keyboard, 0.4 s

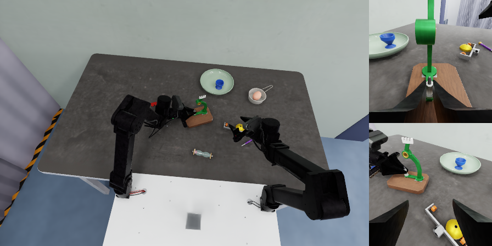R 250 795 484, -51 42 75, 83 0 56, 70. L 57 865 589, 90 31 30, 32 -1 -95, 10. Camera 911, 1 86 52, 100 -1 0

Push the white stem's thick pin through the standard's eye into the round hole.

R> x1 L> r1 z13
